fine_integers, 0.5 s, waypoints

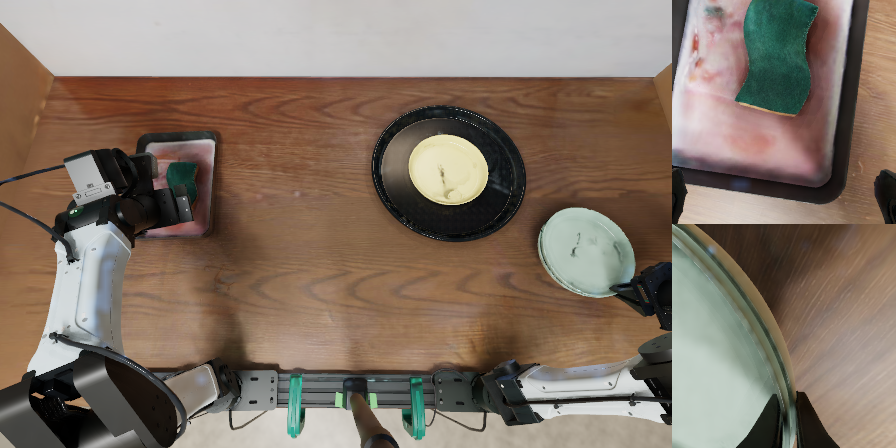R 184 -506 83, 27 23 -93, -83 -44 -35, 8. L 334 374 138, 48 9 -87, 20 -98 1, 91. Camera 63 35 789, 34 1 -94, 1 -100 0
18438,-50596,8298,-24047,14207,-1725,753,33427,37360,13846,-29846,-2985,-7743,9099

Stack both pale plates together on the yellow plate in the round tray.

18888,-50928,9886,-24148,14118,-2424,0,33420,37357,13831,-29856,-2988,-7723,9180
